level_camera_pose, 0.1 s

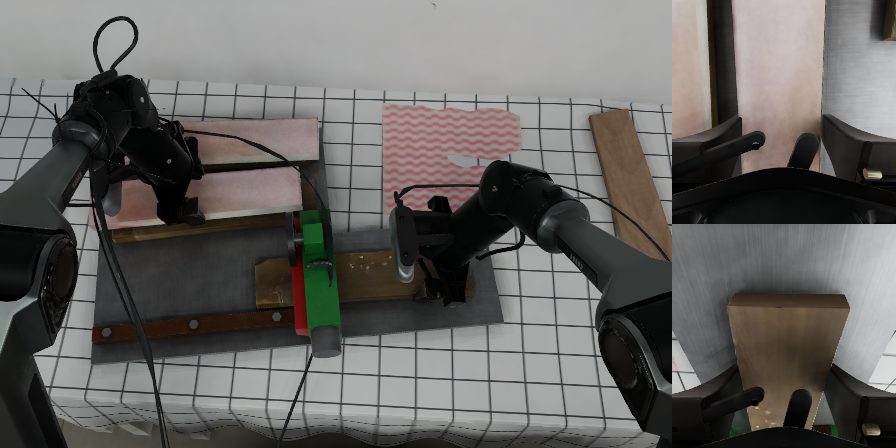R 91 836 329, -39 92 -5, 8 -2 -100, 64. L -213 810 431, 20 98 0, 9 -2 -100, 63. Camera 876, -2 90 43, 100 2 0
R523709332461592495508498400064 L447702358520598500509498400063

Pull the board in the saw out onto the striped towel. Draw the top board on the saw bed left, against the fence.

R533709333462592495511499401049 L440700357520598500508498400049
